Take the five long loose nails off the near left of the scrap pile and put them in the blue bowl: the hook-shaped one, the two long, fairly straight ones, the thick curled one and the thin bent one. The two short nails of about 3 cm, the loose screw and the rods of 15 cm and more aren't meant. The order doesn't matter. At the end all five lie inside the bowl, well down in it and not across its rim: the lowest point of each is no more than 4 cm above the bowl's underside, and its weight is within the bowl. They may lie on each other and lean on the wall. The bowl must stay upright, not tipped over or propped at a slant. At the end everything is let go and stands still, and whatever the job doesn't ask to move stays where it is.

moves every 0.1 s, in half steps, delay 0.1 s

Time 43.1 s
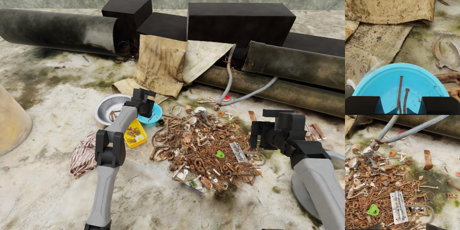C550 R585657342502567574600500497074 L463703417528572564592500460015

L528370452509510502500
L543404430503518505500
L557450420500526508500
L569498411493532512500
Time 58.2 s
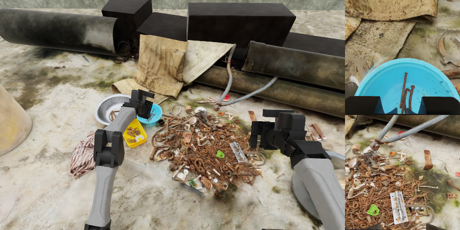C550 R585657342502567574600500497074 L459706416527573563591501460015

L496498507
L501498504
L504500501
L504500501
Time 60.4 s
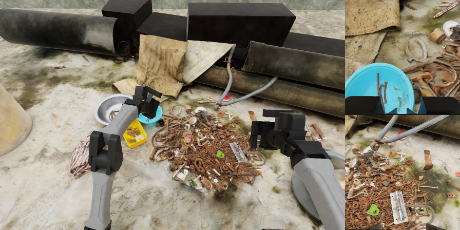C550 R585657342502567574600500497074 L472691404537573558582504442015

L553468421503538512500
L548474425503536512500
L553478421503538514500
L554480417503540514500
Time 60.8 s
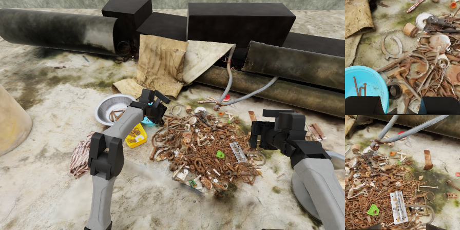C550 R585657342502567574600500497074 L481691395543575550570506429015

L547478423503536512500
L549476422503536512500
L549478420503538512500
L543478424503536512500
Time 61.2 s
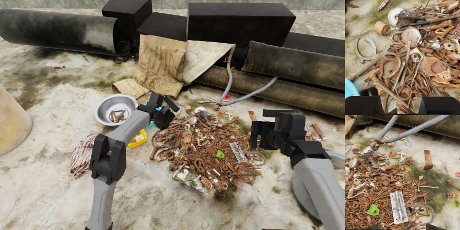C550 R585657342502567574600500497074 L490692385547578541557508418015

L547480423503538512500
L549480420503538512500
L544480426502536510500
L545480423502536510500
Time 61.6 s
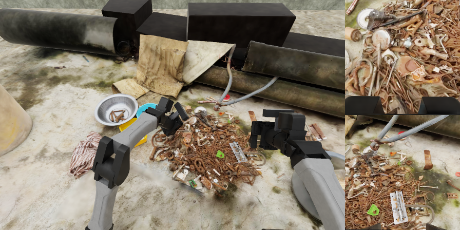C550 R585657342502567574600500497074 L499693375549582530541509409015

L545480421502538510500
L542478426504534509500
L544482426504536509500
L540488429502534510500
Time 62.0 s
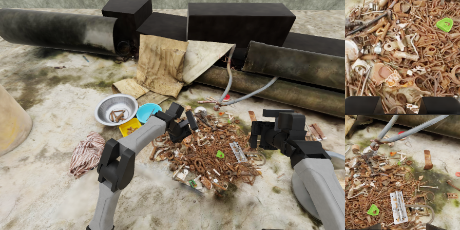C550 R585657342502567574600500497074 L507694364549585520524508403015

L535490434500532510500
L524488453503524505500
L516496472503516503500
L507506480501512504500
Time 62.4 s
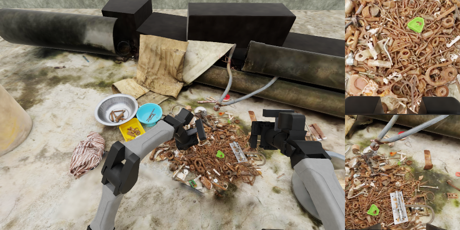C550 R585657342502567574600500497074 L513695355547587511511507401015

L504516481499510506500
L505522478498510507500
L503526479496510507500
L501526479496508507500
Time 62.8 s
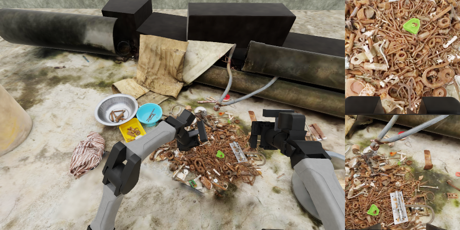C550 R585657342502567574600500497074 L515696354547588510508507401015

L500524482496506507500
L500522482496506507500
L500522482496506507500
L498518484498506507500
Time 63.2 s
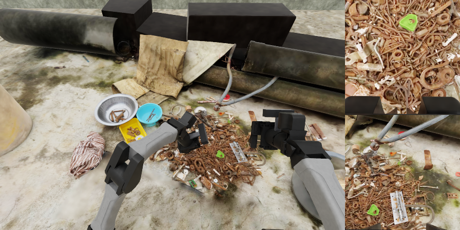C550 R585657342502567574600500497074 L515700353545589507507505400015

L499510488499506504500
L498504490501504504500
L498504490501504504500
L498504490501504504500
L498504490499504504500
L496504491
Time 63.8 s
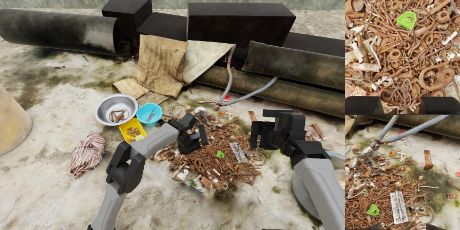C550 R585657342502567574600500497074 L516701352544589506506504400015

L494504493
L496502499
L496502499
L495502497
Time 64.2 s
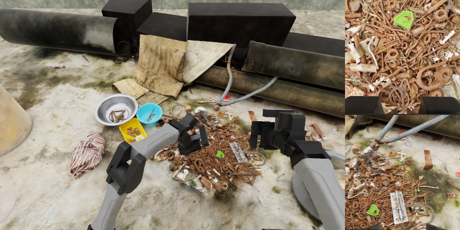C550 R585657342502567574600500497074 L515701351544590505505504400015

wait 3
L499508496
L497514497499500502500
L497514497
L498516499
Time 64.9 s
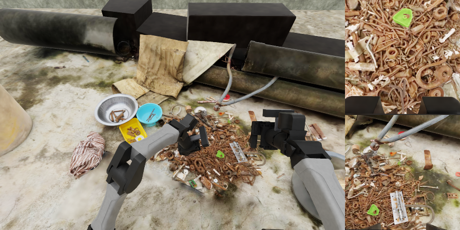C550 R585657342502567574600500497074 L515702351543590505505504400015

L498522499497500503500
L498522499
L500524498
L500522498497500503500
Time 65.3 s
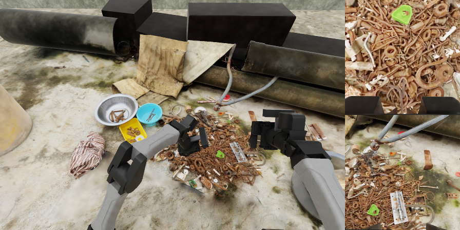C550 R585657342502567574600500497074 L515703351542591504505503400015

L500518498
L500522498
L500522498497500503500
L498522499
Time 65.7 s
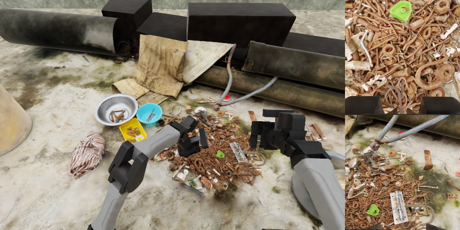C550 R585657342502567574600500497074 L514705350541591503505501400015

L498526499495500503500
L498528499
L498530499495500503500
L500500500500500500500
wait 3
L500502500500500500485
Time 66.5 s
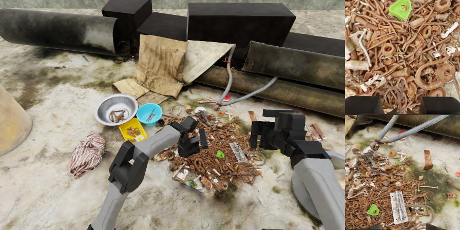C550 R585657342502567574600500497074 L514706350540591503504501400015

L500502500500500500485
L501502496
L501502496
L501502496
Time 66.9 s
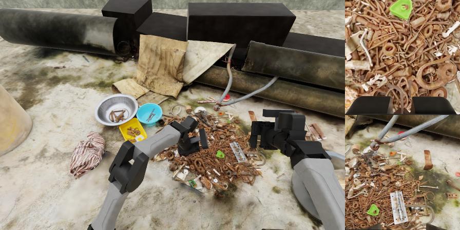C550 R585657342502567574600500497074 L514706351540592504504502400003

L501502496
L504486499501500496498
L507470504502500493498
L510444508508500490498
L515418513513500487498
L515418513513500487498
L519420518515500486498
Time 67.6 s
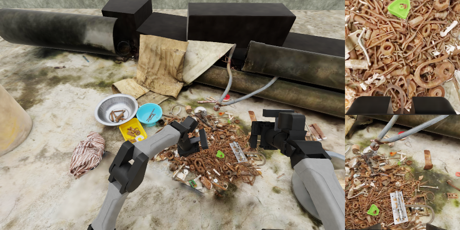C550 R585657342502567574600500497074 L514705350540592503504501400003

L519426520515500486498
L517434519515500486498
L517436519513498487498
L514436517514498488498
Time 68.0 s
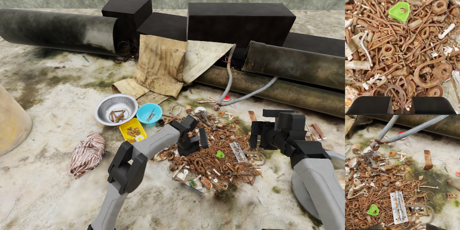C550 R585657342502567574600500497074 L514703350541591503504502400003

L514444517512498489498
L509464512508500492498
L506486507
L500504502
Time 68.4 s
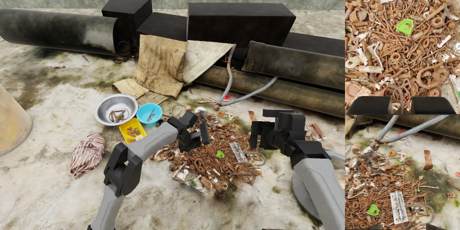C550 R585657342502567574600500497074 L516695352546589509504508400003

L500508502
L500508502
L500508502
L500508502
L500508502
L498508500
L498508500
L498508500
L498508500
L498508500
L498508500
L498508500
L498508500
L498508500
L500504500
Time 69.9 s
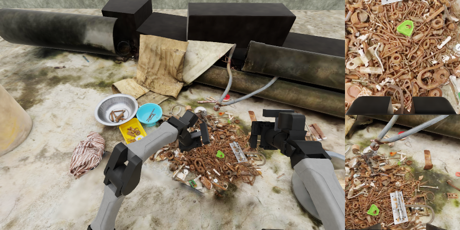C550 R585657342502567574600500497074 L516695352546588509504508400003

L500502498
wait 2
L491496506500494500498
L487492513501490498498
L471482532503478495498
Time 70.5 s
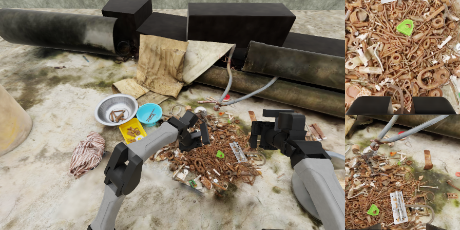C550 R585657342502567574600500497074 L517696353546588509505508400003

L451472551502466493498
L435464561502458491498
L429456564503454489498
L445454546506462490498
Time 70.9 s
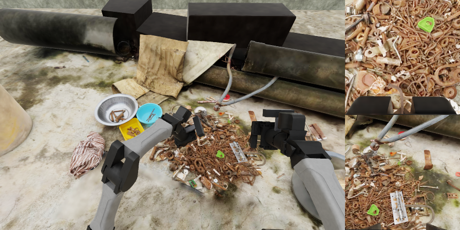C550 R585657342502567574600500497074 L509695362548586517523507403003

L446448542506462490498
L443444545506460490498
L449450537504464493498
L439452548506460492498
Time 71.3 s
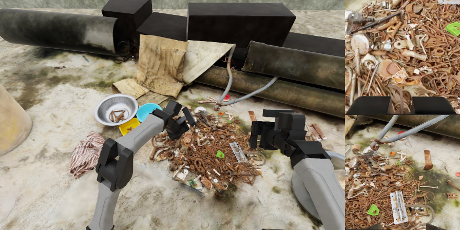C550 R585657342502567574600500497074 L501692369547584526540506408003

L438448558510458489498
L445448554510462489498
L440450558510462491498
L439452564510462491498
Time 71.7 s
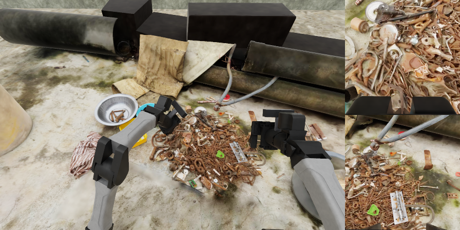C550 R585657342502567574600500497074 L494691377545583534554505416003

L443456563510464491498
L439468564508460490498
L435486565504460491498
L438498558502462493498
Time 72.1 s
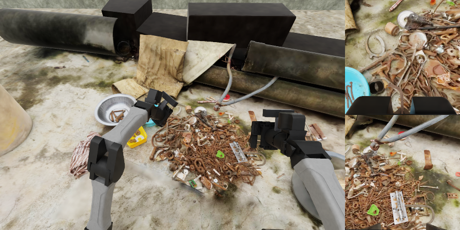C550 R585657342502567574600500497074 L484684388542577548570506429003

L436506561501460494498
L435508561501460494498
L439504562500462492498
L441516562501464494498
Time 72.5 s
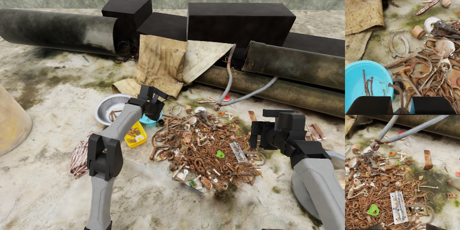C550 R585657342502567574600500497074 L476685396537576554581503441003

L443530563501466494498
L445544563501468494498
L461536542499476496498
L469542532498484499498
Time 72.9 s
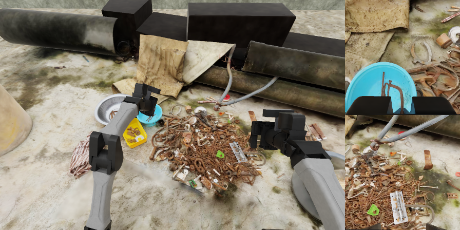C550 R585657342502567574600500497074 L468690406531573560589500454003

L480538529500490500498
L484538528502492500498
L483540523500492500498
L482536519498492500498
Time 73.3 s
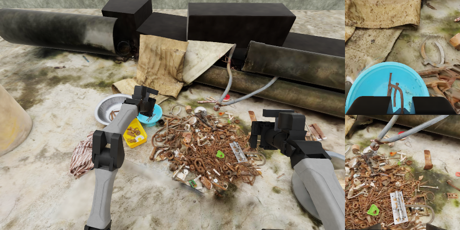C550 R585657342502567574600500497074 L466697411529573562591500457003

L483526516499494502498
L487520513
L487516513
L487516513
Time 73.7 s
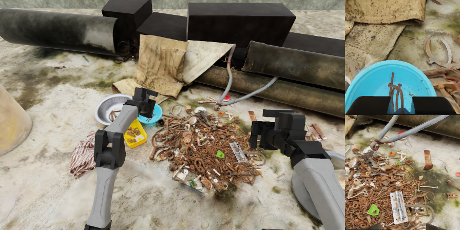C550 R585657342502567574600500497074 L465701412529574561591500458003

L487518513
L484520512
L486516510
L485510508500496502514
